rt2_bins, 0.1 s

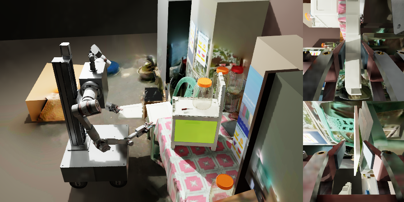R 509 139 -164, 75 66 1, 1 0 -100, 35. L 211 329 -134, 87 -50 -1, -1 0 -100, 24. Base. Head 20 52. Camera 446 -1847 1467, 3 83 -56, 100 -3 0

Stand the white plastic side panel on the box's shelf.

0 117 121 129 128 128 128 137 129 128 137 128 128 128 255 128 128 128 128 128
